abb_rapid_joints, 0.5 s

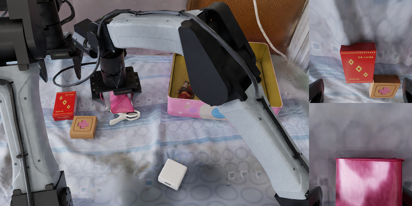R joints 49 140 120 -63 6 38, 344 141 25, 18 3 -98, 18 -98 0, 79. L joints 8 124 108 -86 0 4, 368 284 91, -20 -2 -98, 7 -100 1, 85. Camera -156 51 548, 67 -2 -74, -2 -100 0
T_ROB_R: MoveAbsJ [49.3,139.5,120.3,-62.7,6.3,38.1], vmax, fine, tool0;
T_ROB_R: g_MoveTo 78.7;
T_ROB_L: MoveAbsJ [8.4,124.0,108.5,-85.9,-0.3,4.1], vmax, fine, tool0;
T_ROB_L: g_MoveTo 84.5;

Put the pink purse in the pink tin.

T_ROB_R: MoveAbsJ [49.0,139.8,119.9,-63.3,6.4,37.9], vmax, fine, tool0;
T_ROB_R: g_MoveTo 60.6;
T_ROB_L: g_MoveTo 83.3;
